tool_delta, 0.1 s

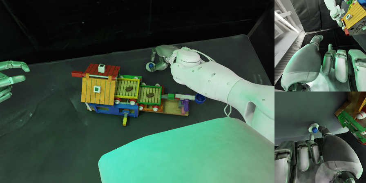R 68 771 483, -38 92 5, -14 -1 -99, 34, tips -48 -73 199, -45 -115 199, -25 -78 97, -5 -81 92, 14 -86 82. L -304 487 270, 98 13 16, -20 56 81, 39, tips -49 71 197, -48 119 197, -27 76 99, -5 78 94, 13 84 84. Camera 799, 0 91 42, 100 0 0

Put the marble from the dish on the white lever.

R501500505500500500502t500499500i500501500m500500500 L500500500500500500501i500499500l500500500
